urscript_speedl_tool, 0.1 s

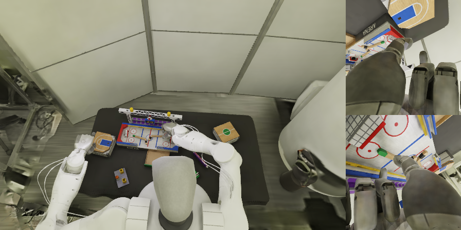R -40 1229 633, -35 94 2, -4 0 -100, 24, tips -49 -74 196, -45 -104 196, -28 -73 99, -8 -77 94, 10 -84 84. L -444 1103 522, -10 86 49, -16 -50 85, 25, tips -49 76 194, -47 109 192, -28 77 99, -7 79 94, 11 85 83. Camera 1320, 2 84 54, 100 -2 0

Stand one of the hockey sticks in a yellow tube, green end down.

speedl(in_tool([0.002, 0.003, 0.084, -0.03, 0.03, -0.01]), a=5) # right
rq_move(185) # right
set_thumb([0.000, 0.000, 0.000]) # right
set_index([0.000, 0.000, 0.000]) # right
set_middle([0.000, 0.000, 0.000]) # right
set_ring([0.000, 0.000, 0.000]) # right
set_little([0.000, 0.000, 0.000]) # right
speedl(in_tool([0.000, 0.000, 0.000, 0.00, 0.00, 0.00]), a=5) # left
rq_move(184) # left
set_thumb([0.000, 0.000, 0.000]) # left
set_index([0.000, 0.000, 0.000]) # left
set_middle([0.000, 0.000, 0.000]) # left
set_ring([0.000, 0.000, 0.000]) # left
set_little([0.000, 0.000, 0.000]) # left
